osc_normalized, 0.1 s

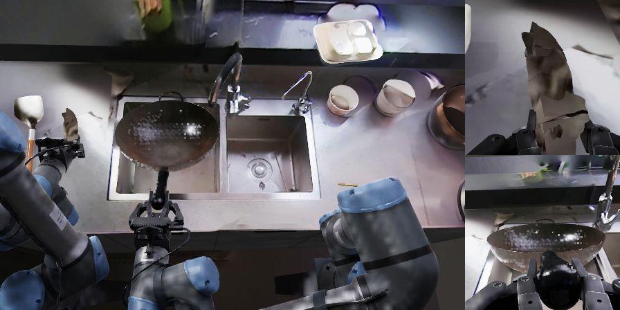R 235 116 475, 90 0 -43, -1 -100 -1, 36. L 498 461 226, 77 0 -64, 0 -100 0, 40. Camera 0 0 1396, 36 -9 -93, -4 -100 8

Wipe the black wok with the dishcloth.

[-0.022, 0.002, -0.040, -0.008, -0.016, -0.001, 1.00, -0.001, -0.007, 0.002, 0.002, 0.002, -0.007, -0.72]
